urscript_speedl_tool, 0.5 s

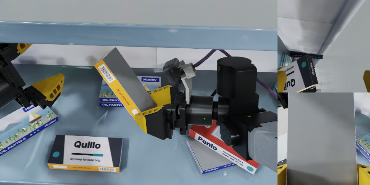R 14 438 385, -96 18 22, 27 31 91, 72. L -170 337 420, 69 -11 72, -21 -98 5, 92. Camera 558, 0 72 70, 100 0 0

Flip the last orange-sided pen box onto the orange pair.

speedl(in_tool([0.022, -0.004, -0.003, -0.07, 0.19, 0.01]), a=5) # right
rq_move(169) # right
speedl(in_tool([-0.078, -0.043, 0.047, 0.17, -0.32, -0.15]), a=5) # left
rq_move(0) # left
